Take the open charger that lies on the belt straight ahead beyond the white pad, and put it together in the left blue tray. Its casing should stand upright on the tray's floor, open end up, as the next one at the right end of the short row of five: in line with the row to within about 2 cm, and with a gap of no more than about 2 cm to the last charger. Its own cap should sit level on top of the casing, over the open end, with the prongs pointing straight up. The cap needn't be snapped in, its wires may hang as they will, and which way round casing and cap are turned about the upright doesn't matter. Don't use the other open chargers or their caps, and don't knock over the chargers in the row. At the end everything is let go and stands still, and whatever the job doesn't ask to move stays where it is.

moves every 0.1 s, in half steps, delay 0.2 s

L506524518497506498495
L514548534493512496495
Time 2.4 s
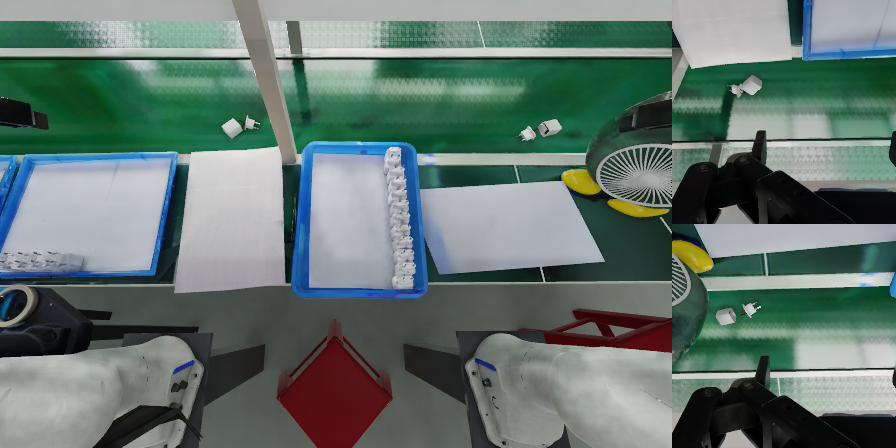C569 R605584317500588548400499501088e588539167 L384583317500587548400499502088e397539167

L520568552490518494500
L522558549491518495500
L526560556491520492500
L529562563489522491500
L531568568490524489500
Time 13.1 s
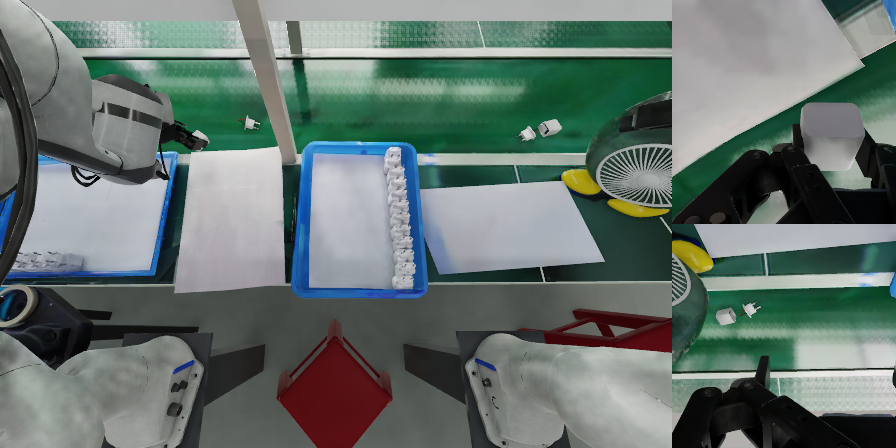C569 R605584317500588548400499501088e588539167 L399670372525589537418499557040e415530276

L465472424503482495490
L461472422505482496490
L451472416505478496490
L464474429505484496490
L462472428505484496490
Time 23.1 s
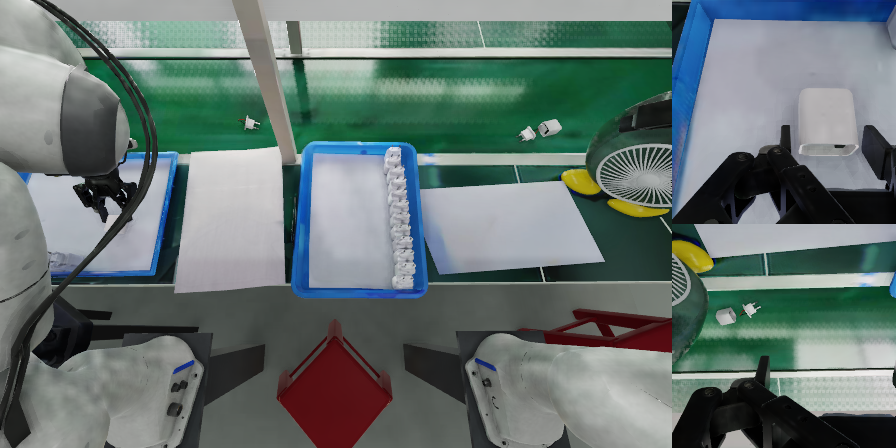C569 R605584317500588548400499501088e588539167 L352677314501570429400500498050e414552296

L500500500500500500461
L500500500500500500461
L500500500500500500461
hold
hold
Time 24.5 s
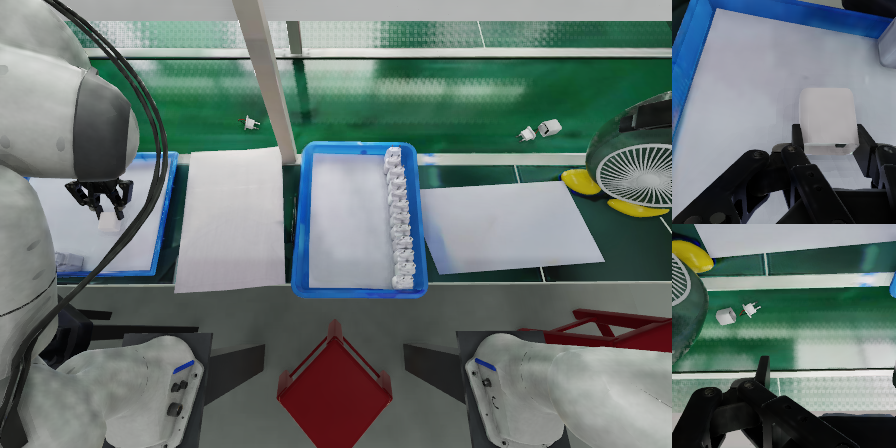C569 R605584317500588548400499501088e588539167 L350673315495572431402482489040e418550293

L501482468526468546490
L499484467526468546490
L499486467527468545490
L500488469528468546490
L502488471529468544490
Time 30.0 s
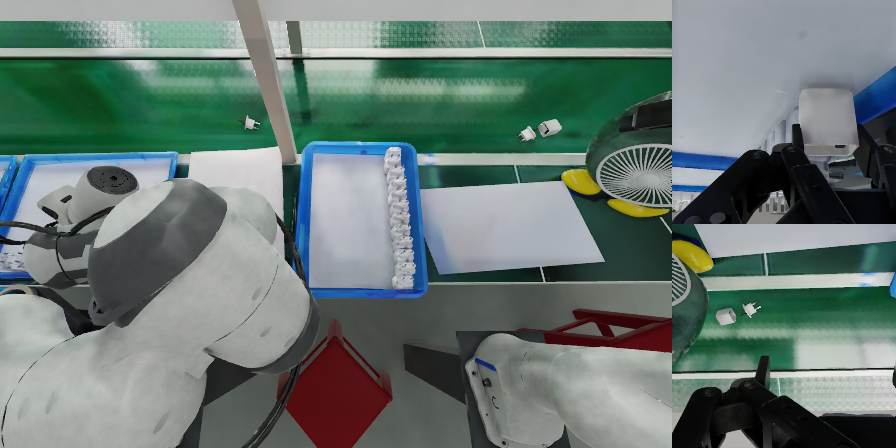C569 R605584317500588548400499501088e588539167 L339672288433571476535501406040e469567258

L500498500500500500514
L500498500500500500505
hold
hold
hold
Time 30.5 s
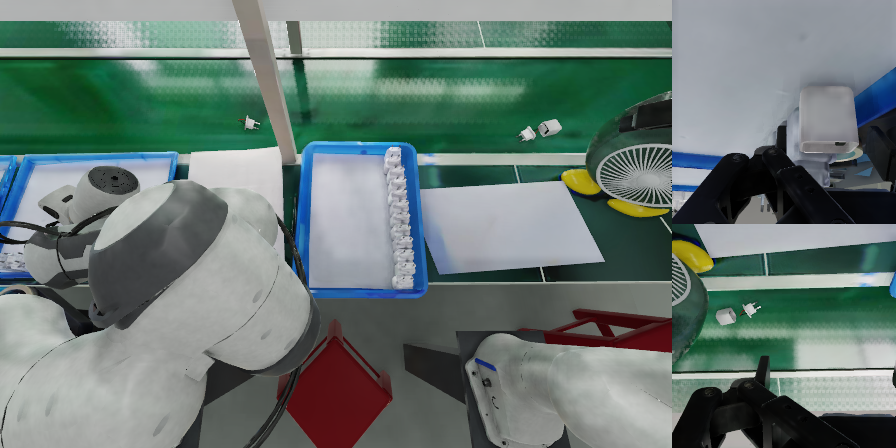C569 R605584317500588548400499501087e588539167 L339672289433571477534501406060e470567256

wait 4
L530466512501498498500
L561432526502498497500
L579434547512496488493
L583452560524494484493
L563480550524492484494
L552500553525488478494
L551512562529484471494
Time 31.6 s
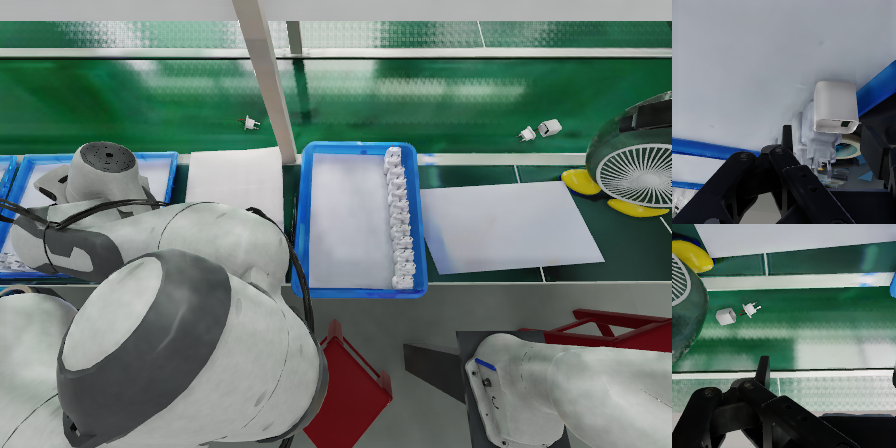C569 R605584317500588548400499501088e588539167 L349662297436575482534507406053e472563243

L547516557527484472494
L554520569529484468494
L558520578533484466494
L548518572528486470495
L550516580531486469495
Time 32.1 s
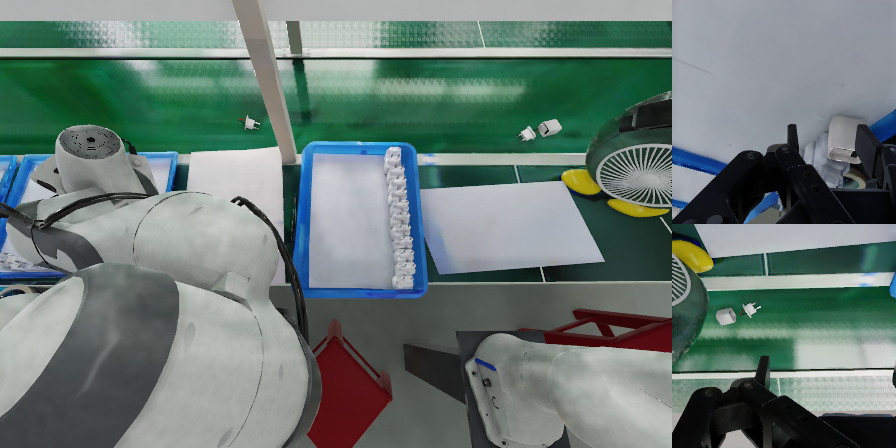C569 R605584317500588548400499501088e588539167 L357662306447584492541517410043e469556241

L553514586532486468495e449438541
L547512580529486471500
L551510585531488469500
L553506589531488469500
L550506583529490471500
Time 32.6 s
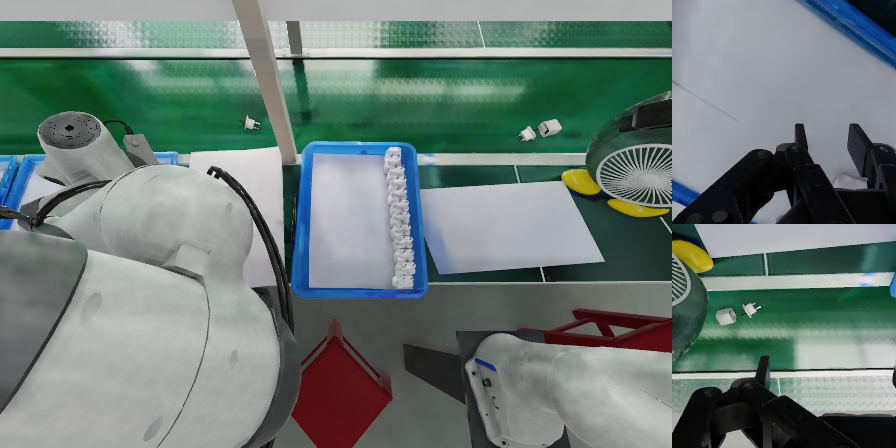C569 R605584317500588548400499501088e588539167 L366664317461592503551524418035e464549244

L555506586529490471494
L559506591531490469494
L557506587528492473495
L560504589529492471500
L563502593529492471500e429448546
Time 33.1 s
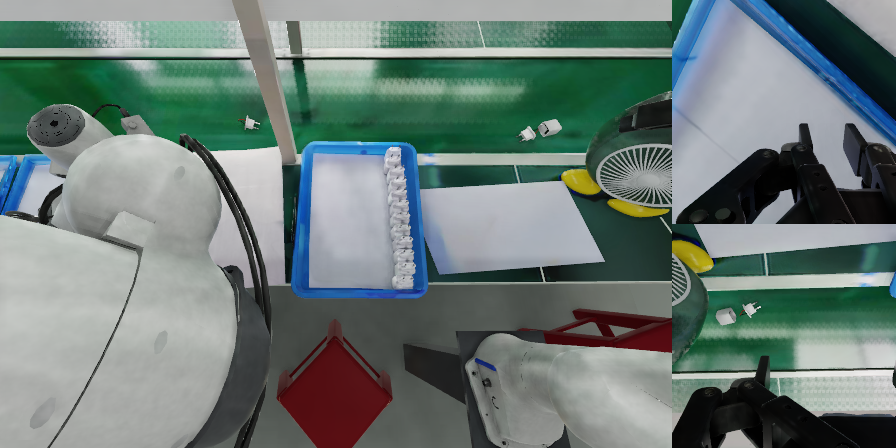C569 R605584317500588548400499501088e588539167 L376665329475595517561529427029e458542247

L562502590529492471500e432454545
L564498594529492471500
L566496595529492471500
L565494596531492472500
L565492596530492474500
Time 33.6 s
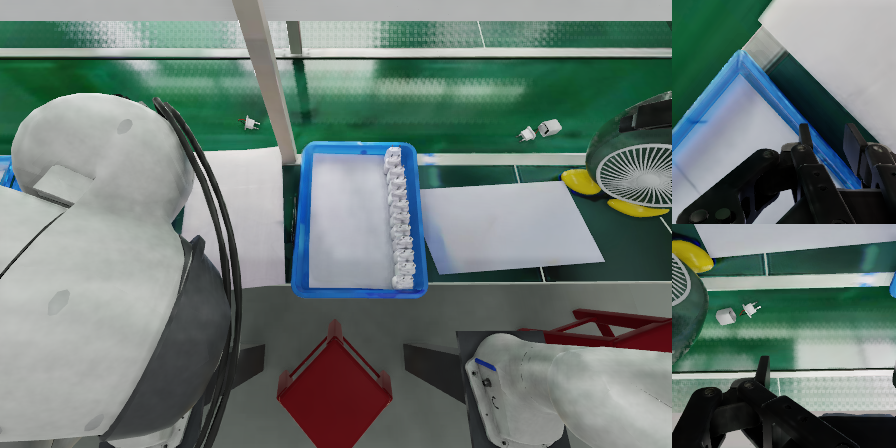C569 R605584317500588548400499501088e588539167 L388667342489594532570530435029e452538252

L565494596530492474500e474496538
L564494594527492475500e480502537
L564494594527492472500
L563494595528492470500
L562494594527494472500
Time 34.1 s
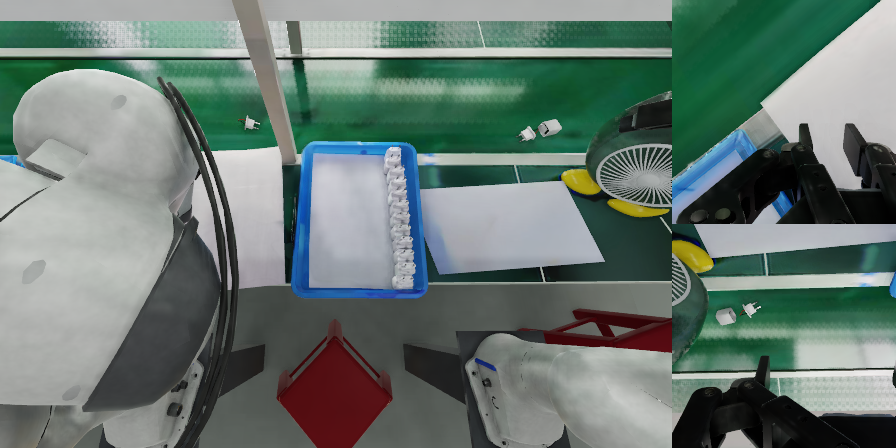C569 R605584317500588548400499501088e588539167 L401667356502588547579528445029e450538256

L559498595527494472500
L558500597526494474500
L553504594525494475500
L534508575518496485500
L521512569514498492500
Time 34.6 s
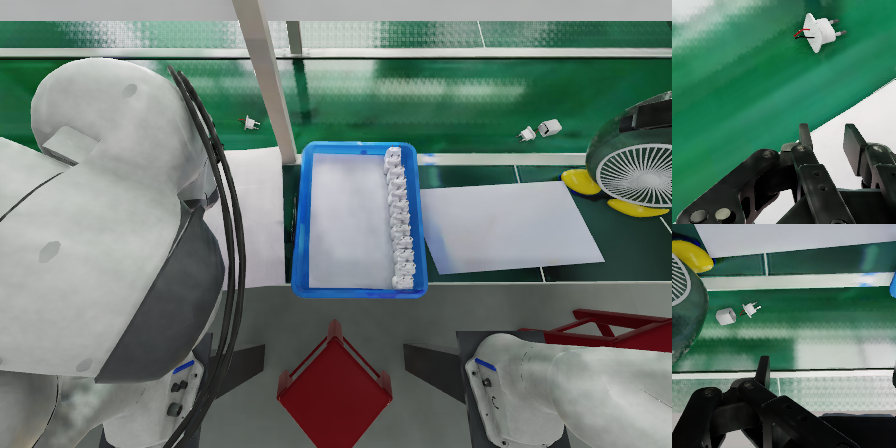C569 R605584317500588548400499501088e588539167 L415665369516578561587518454029e450539259

L514514565510500495500e503532542
L512514564509500496500e500530542
L509512562509500496500
L505510557508500498500
L503510549506500499500
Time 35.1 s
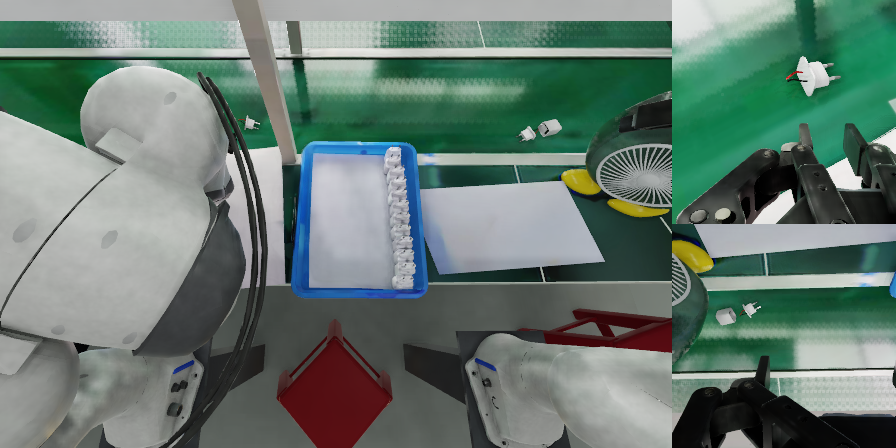C569 R605584317500588548400499501088e588539167 L422666377521572566589515457029e452544263

L502512543
L503512542506500499500
L501512540
L501512540
L497512536
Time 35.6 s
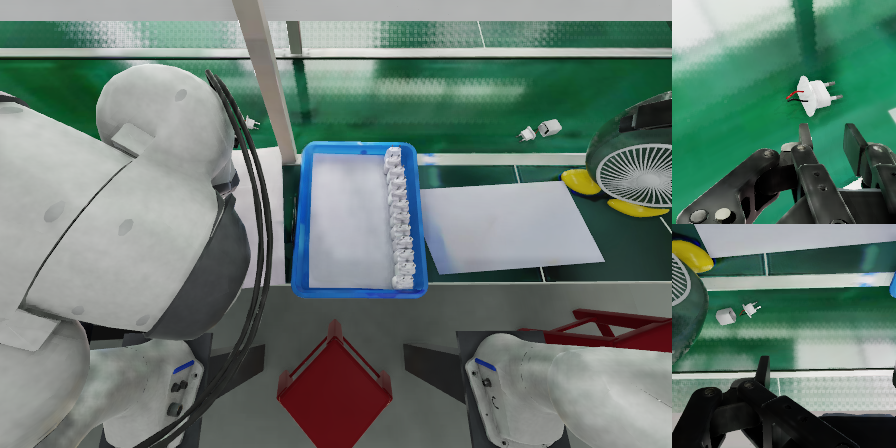C569 R605584317500588548400499501088e588539167 L424667382522570568589514457029e452546265

L494510532
L492510528
L493508524
L491508523
L492508521
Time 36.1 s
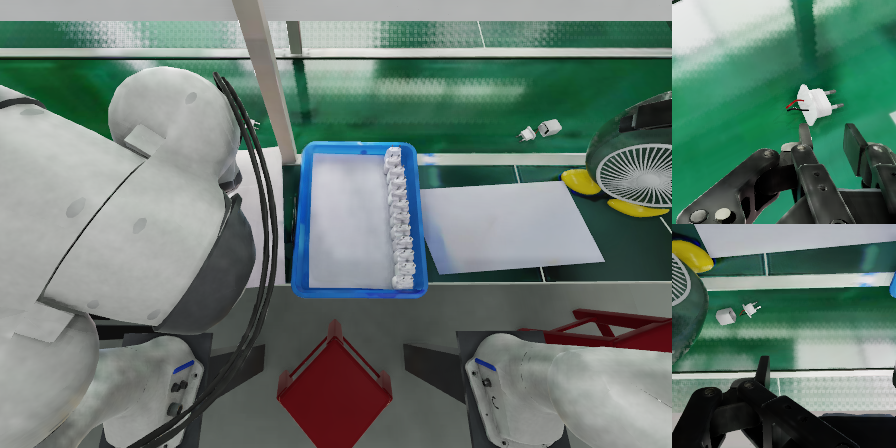C569 R605584317500588548400499501087e588539167 L425667384522570568589515456029e453547266

L493508519
L493506515
L498504508
hold
hold
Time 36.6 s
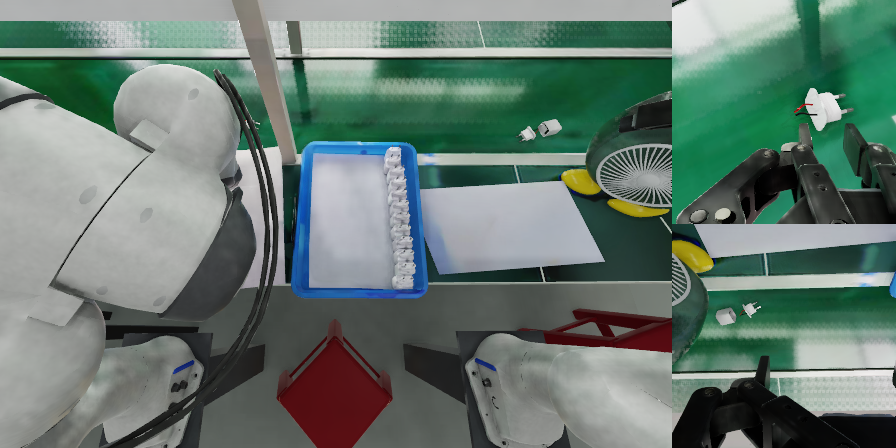C569 R605584317500588548400499501087e588539167 L424668387522569569589515457029e453549268

L504498498
L502498497
L502498497
L502498497
L502498497
L502498497
L502498497
L502498497
L502498497
L500498496
L499498497
L498498496
L498498496
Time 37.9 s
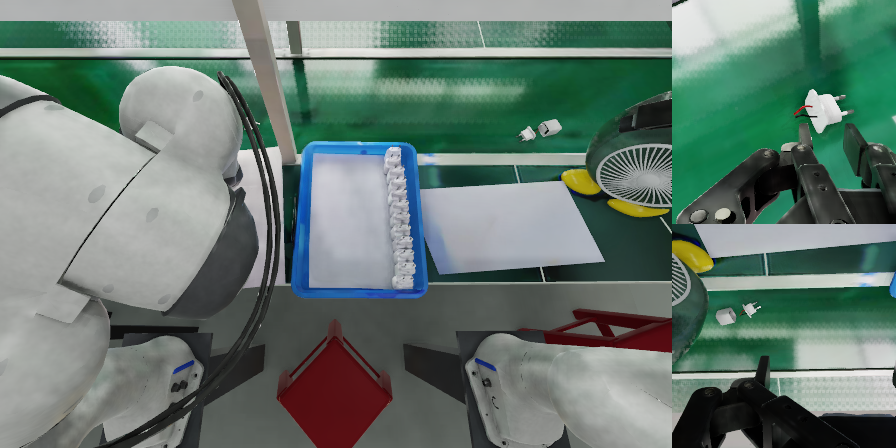C569 R605584317500588548400499501087e588539167 L424669387522569569589515457029e453549269

L498498496
L497498498
L498496499
L498496499
L500496500
hold
L510508518
L517518534
L521524546
L516528543
L508536545
L502538543
L500538542
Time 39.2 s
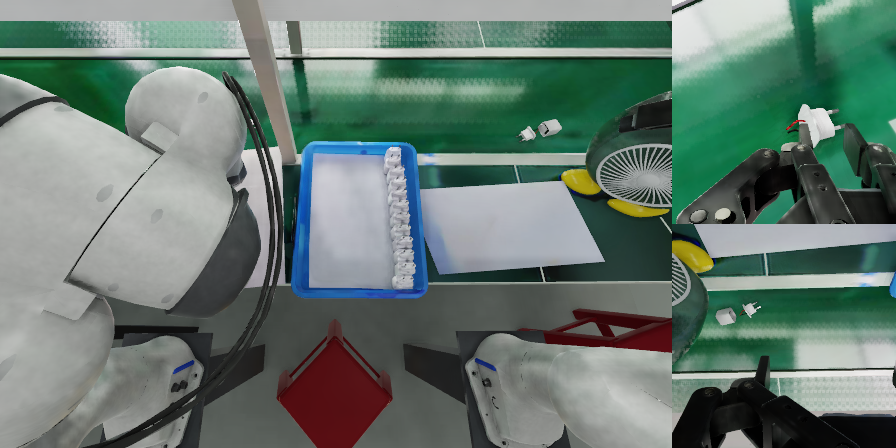C569 R605584317500588548400499501087e588539167 L427668390523568569589514456029e453550269

L501538540
L498534534
L497534531
L497534531
L497534531
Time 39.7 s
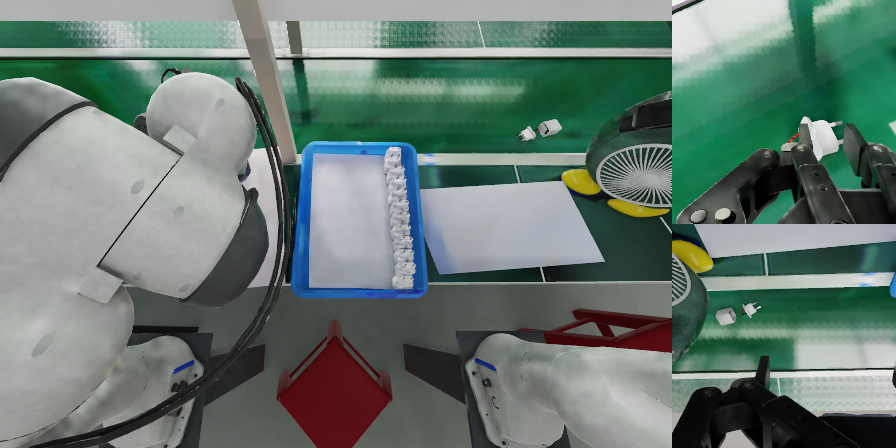C569 R605584317500588548400499501087e588539167 L429671394524568569589514456029e454554272

L496534530
L493530526
L492528521e494522525
L491526518
L491524515
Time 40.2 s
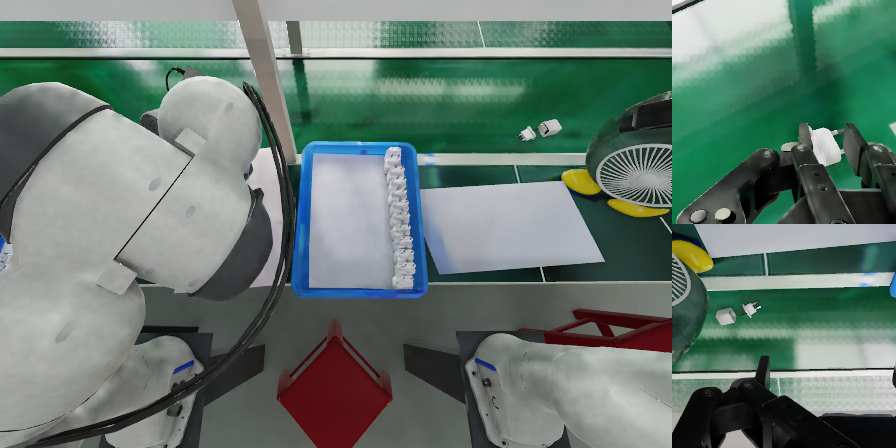C569 R605584317500588548400499501087e588539167 L430672396524568569589514456029e455557273

L491520515
L492520514
L493518512
L494514510
L497510505
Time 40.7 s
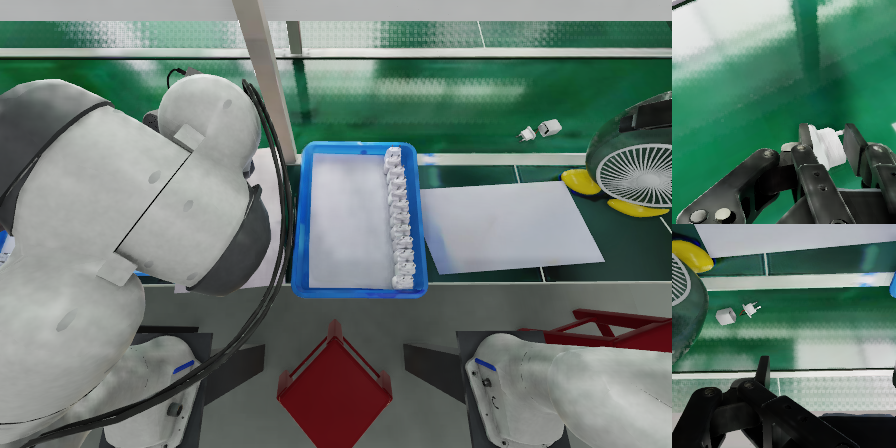C569 R605584317500588548400499501087e588539167 L429674397523569569589514457029e454557275

L499504502
hold
hold
L502496497
L502496497
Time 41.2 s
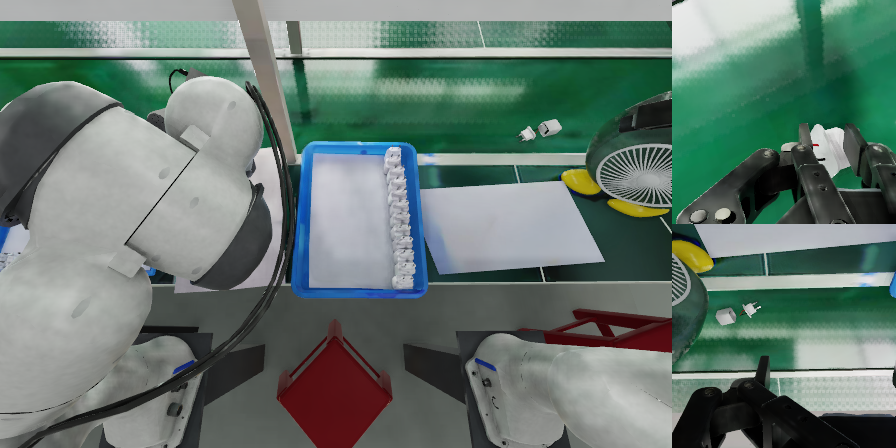C569 R605584317500588548400499501087e588539167 L429676399521569569589515457029e454559276

L502496497
L502496497
L502496497
L502496497
L502496497
L502496497
L502496497
L501496498
L499496497
L499496497
L499496497
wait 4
L499500497501500498471
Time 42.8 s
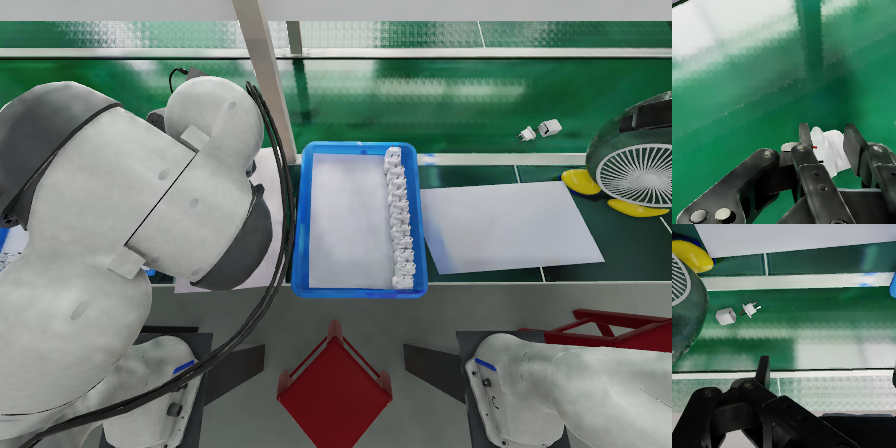C569 R605584317500588548400499501087e588539167 L429675399522569569589515457029e454559276

L498502499501500498471
L500500500501500498474
L502500501501500498483
L502500501501500498493
hold
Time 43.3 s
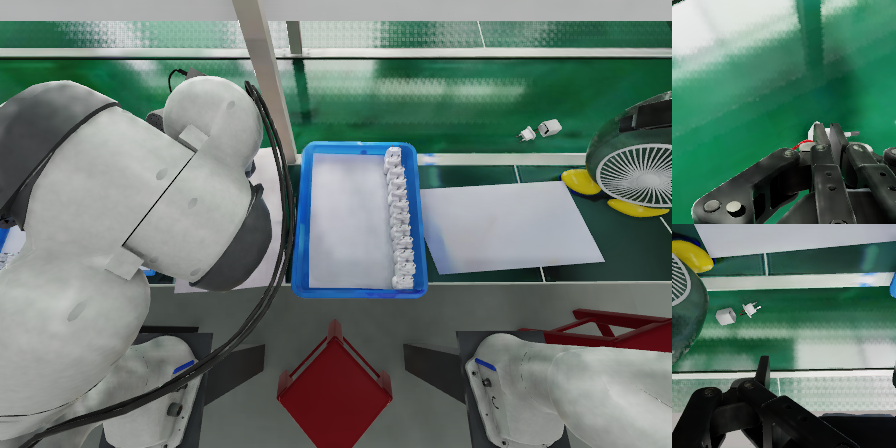C569 R605584317500588548400499501087e588539167 L429676398521569569589515458006e454559276

hold
hold
hold
hold
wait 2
L497490498494514506497
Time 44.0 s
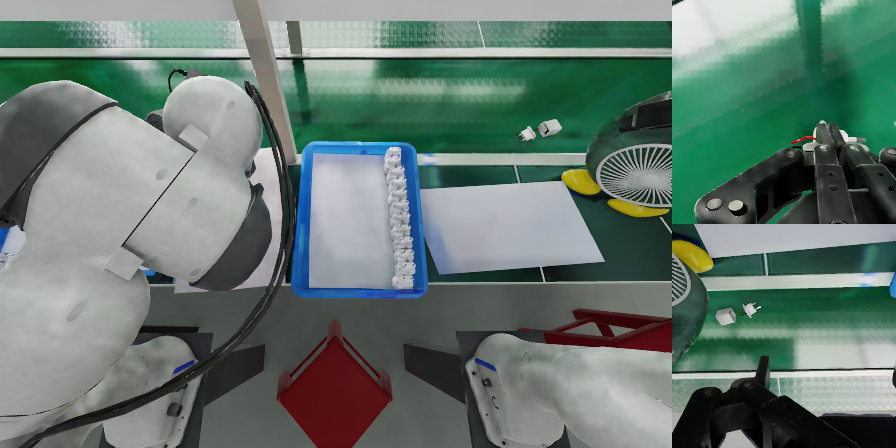C569 R605584317500588548400499501087e588539167 L429676398522569569590514458003e454559276

L493482493488528512497
L487478490483540516497
L484476488482544515497
L481482488484546511497
L482490487484548511497
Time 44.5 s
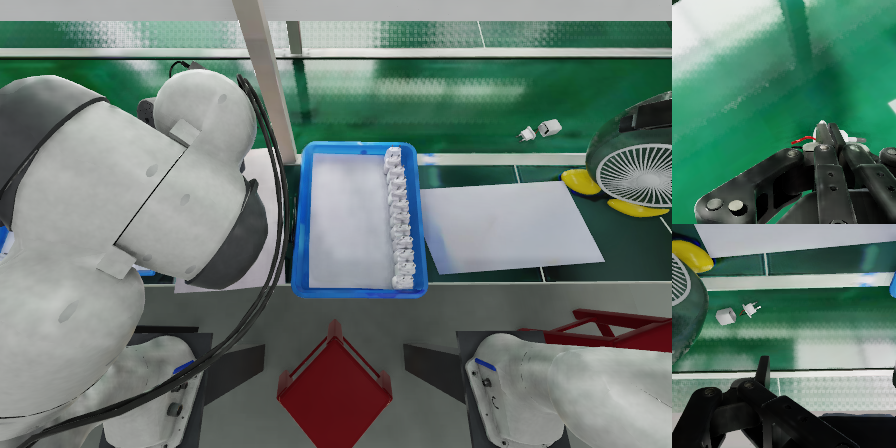C569 R605584317500588548400499501087e588539167 L429674397526574562582517445003e452557276

L483498485485550509497
L483502485487552510497e452484532
L484502488488554509497e450490535
L485498493489556507497
L487496499492556505497
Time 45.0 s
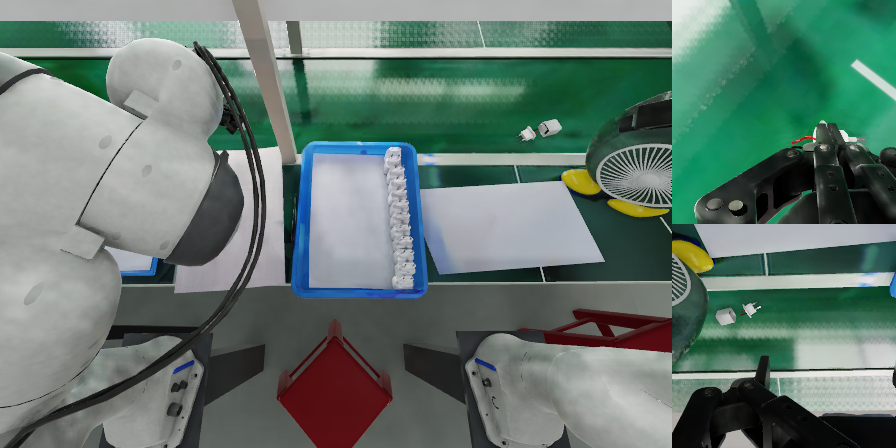C569 R605584317500588548400499501087e588539167 L426673393538581545561514422003e446553280

L486498501493556503497
L484500499494556501497
L481504500496556500497
L480508502497556498497
L478514501497556498497
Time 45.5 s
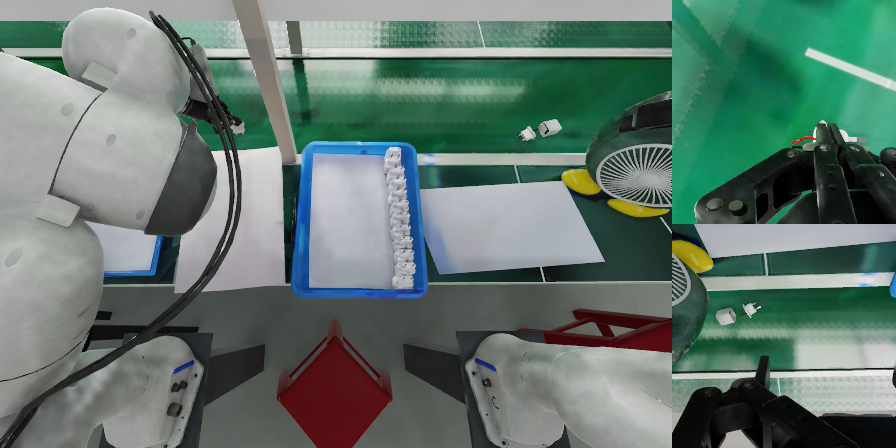C569 R605584317500588548400499501087e588539167 L425671390550583526532510406003e439553285

L477520502496558495497e438540558
L476526501496558495497e437548560
L476528501498556492497
L475526503499556490497
L474530500500554488497
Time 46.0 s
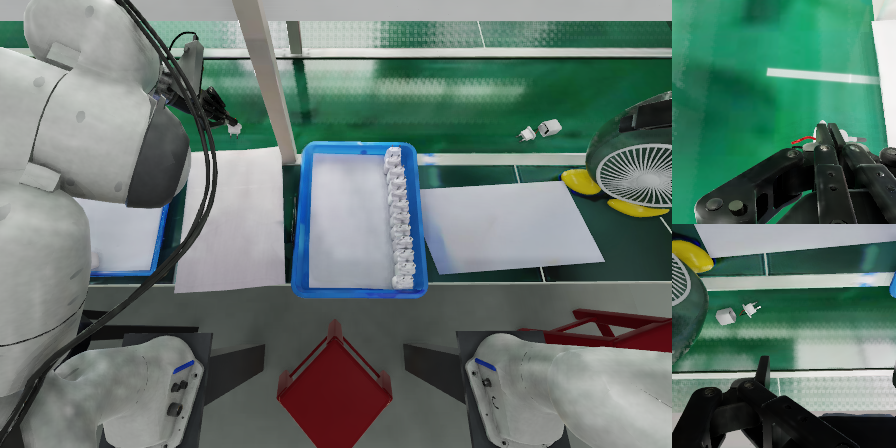C569 R605584317500588548400499501087e588539167 L423669387561579507500508400003e430555292

L474534500499556486497
L476540501500548488497
L477546502499542490497
L477550502499536490497
L481546500500532493497
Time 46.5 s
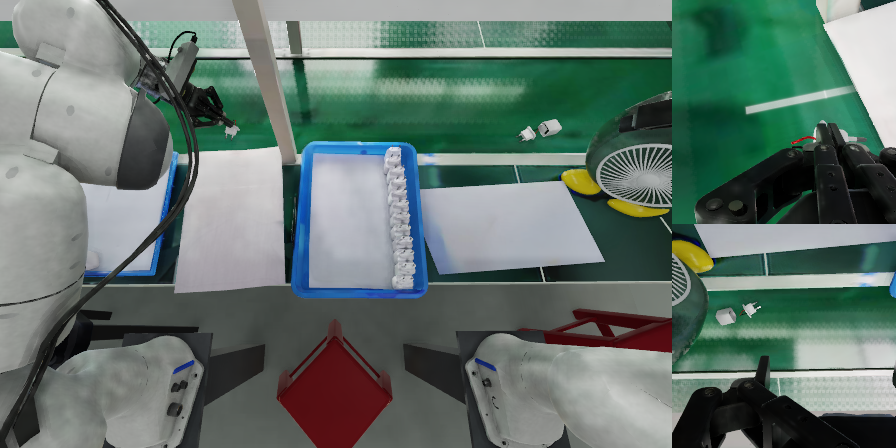C569 R605584317500588548400499501087e588539167 L421669385569571489472513405003e420561299

L483540501499524497497
L483534504497516501497
L486528503497510505497
L487524502497508505497
L487524502497508505497
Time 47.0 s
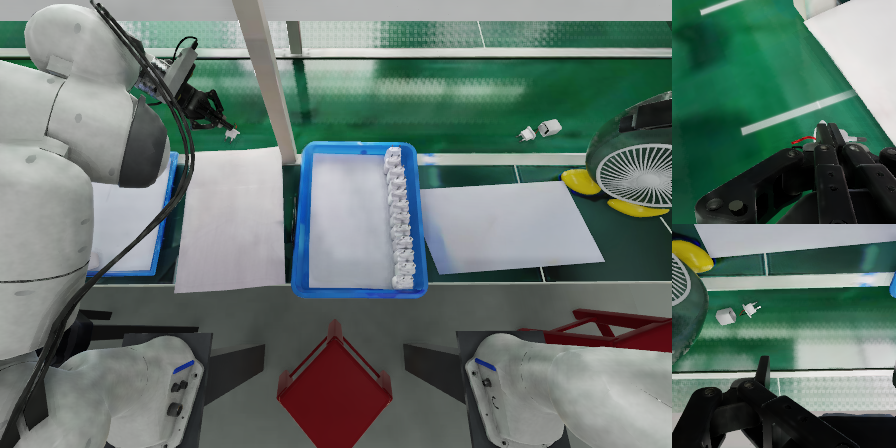C569 R605584317500588548400499501087e588539167 L420672385571568482461516409003e415568303

L489522503496506502497
L491516504
L495508504
hold
hold
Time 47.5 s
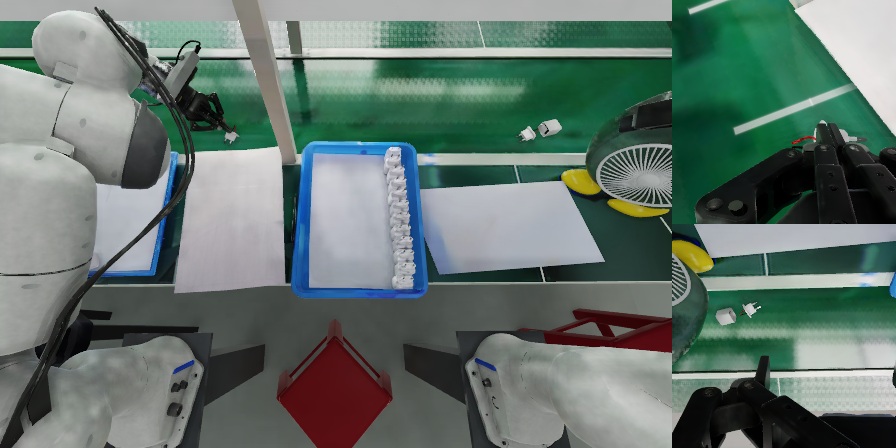C569 R605584317500588548400499501087e588539167 L418675385570568478458514411003e413571304

hold
hold
hold
hold
hold
hold
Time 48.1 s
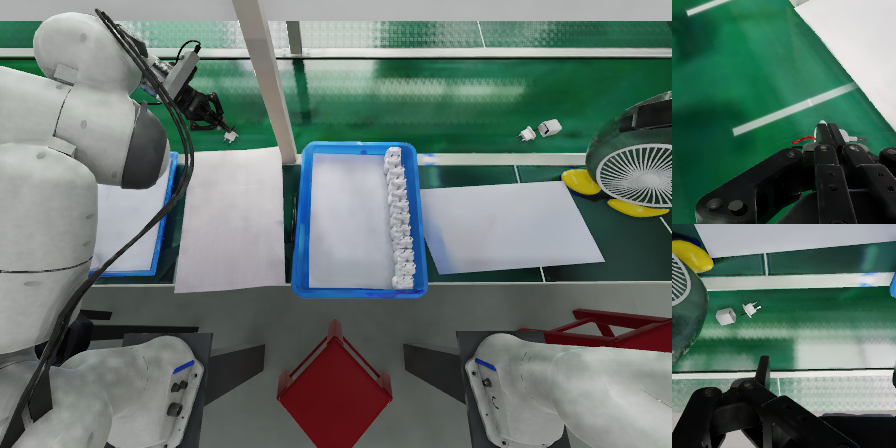C569 R605584317500588548400499501087e588539167 L418675386570568477457514411003e412572305

hold
hold
L503498499502500501524
L501498498502500501524
L501498498502498501521
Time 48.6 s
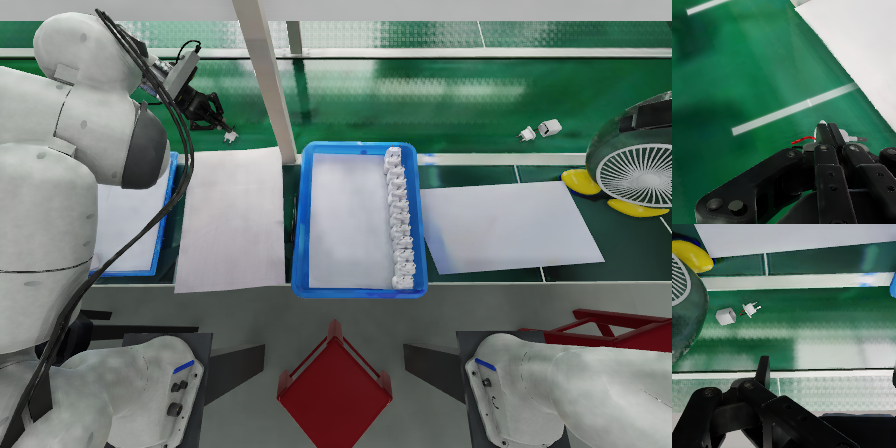C569 R605584317500588548400499501087e588539167 L418675386570568477458514411004e412572305

L498498499502498501512
hold
L496498500
L497496498
L498496499
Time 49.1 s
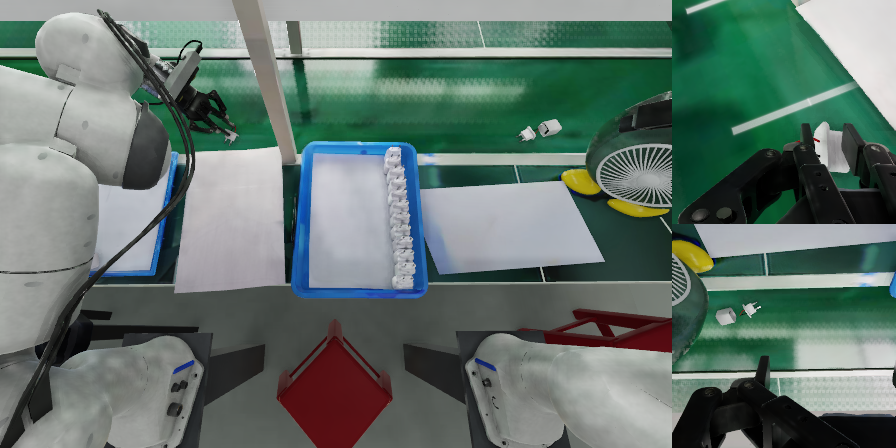C569 R605584317500588548400499501087e588539167 L418676386569568478457514411027e413572305

L501496498
hold
hold
hold
L492480502500486507500
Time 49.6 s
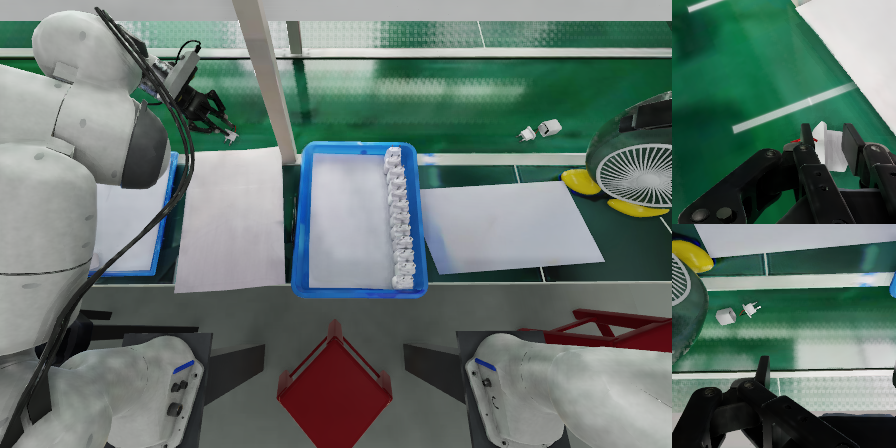C569 R605584317500588548400499501087e588539167 L418675385569569478458514410027e413571304

L483458504500472512500
L485456498498458515505
L494460491499450513505
L502476482500446512507
L504492474499442509500
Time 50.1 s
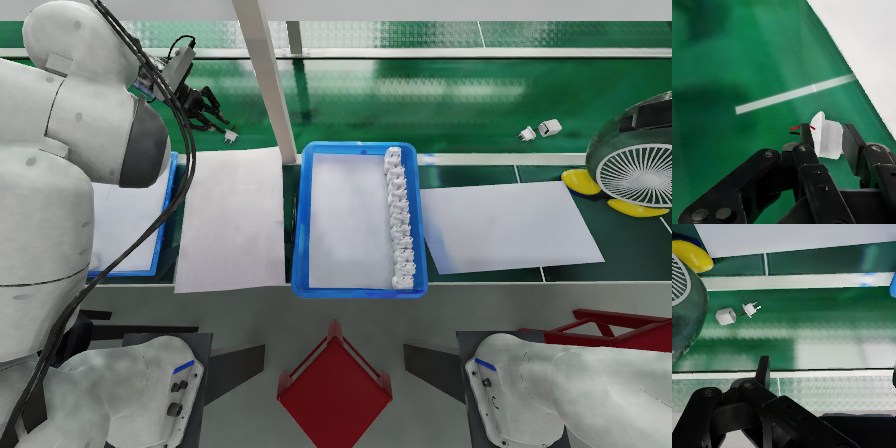C569 R605584317500588548400499501087e588539167 L415672386566574486468511406029e417565301

L503500472499442506505
L503500472500442504500e529428445
L501498475502442501500e518430448
L501492479504440498500
L503488480504440493505
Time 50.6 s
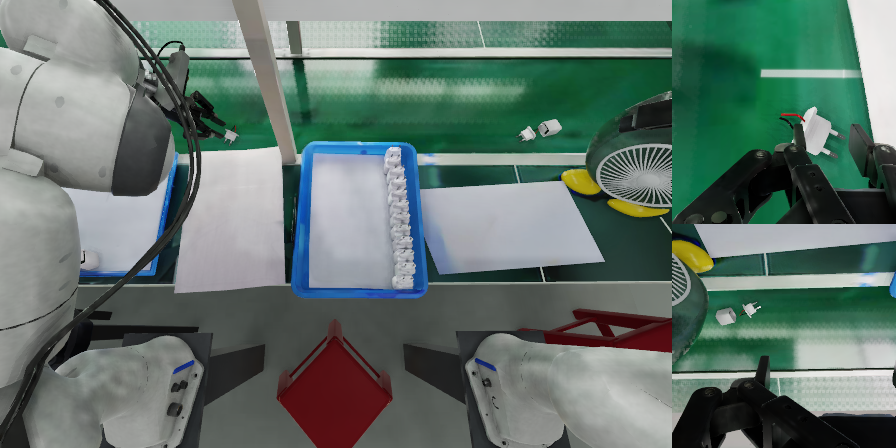C569 R605584317500588548400499501087e588539167 L414672383561579508499510401037e426553293

L503488483505442491505
L504488486506442490506
L504488490507442488500
L501486494508444486500
L502486497509444485500
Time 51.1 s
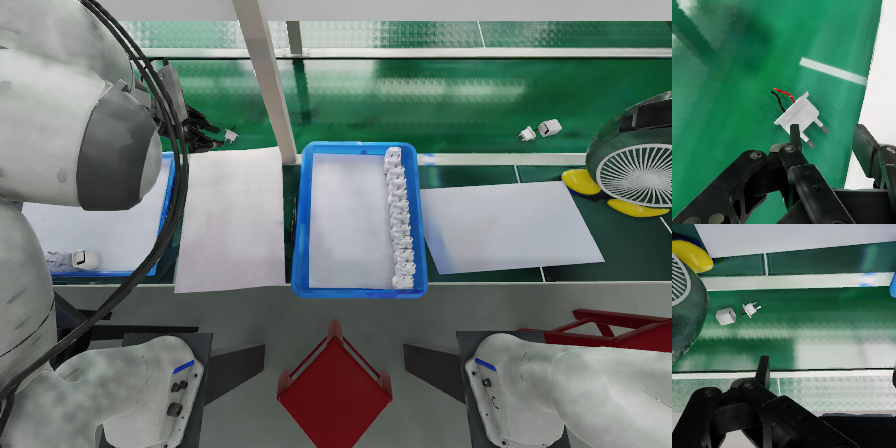C569 R605584317500588548400499501087e588539167 L412673378555578531534513407043e429545285

L500484500510446480505
L500482504513448480505e479466477
L499482506514450478506e476470483
L496480510516450477500
L494478513517452476505
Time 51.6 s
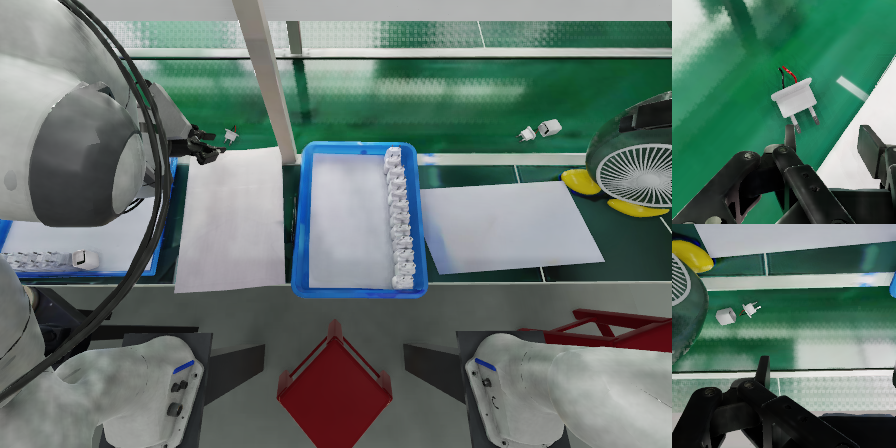C569 R605584317500588548400499501087e588539167 L412675374547572551565511425049e429540280

L492478514518454474500
L490478517520456472505
L490476517523458470500
L493474524521472478500
L493474526518484485500
